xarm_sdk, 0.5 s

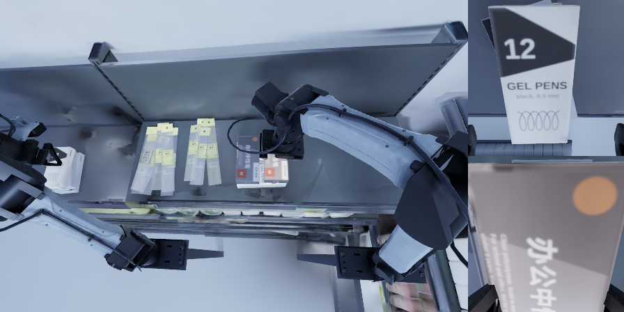R 268 -48 98, 0 13 -99, -1 -99 -13, 63. L 239 656 115, -2 -2 -100, 3 -100 2, 97. Camera 11 -2 710, 38 11 -92, 4 -99 -10
right.set_servo_cartesian([268.3, -48.4, 98.3, -172.7, 0.3, -0.5])
right.set_gripper_position(545)
left.set_servo_cartesian([238.8, 656.1, 114.6, 179.1, 0.9, 1.9])
left.set_gripper_position(843)

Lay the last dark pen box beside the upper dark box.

right.set_servo_cartesian([269.3, -45.8, 90.2, -172.3, 0.6, -0.3])
right.set_gripper_position(262)
left.set_servo_cartesian([243.3, 660.9, 104.7, 179.6, 0.6, 1.8])
left.set_gripper_position(845)
